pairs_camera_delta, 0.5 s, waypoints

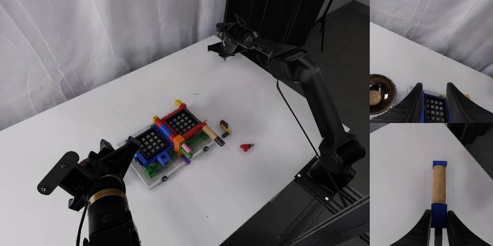R 177 -308 1059, 0 4 100, 100 -1 0, 18. L -168 56 471, -36 -47 81, 70 -71 -10, 26. Camera 697, 0 -61 -79

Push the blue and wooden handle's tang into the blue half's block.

R: position x=-2 y=-6 z=-6 rotation rx=+1.0 ry=-0.4 rz=-0.4 grip=-14 | L: position x=-1 y=-3 z=+0 rotation rx=+0.2 ry=-0.4 rz=+0.4 grip=-1
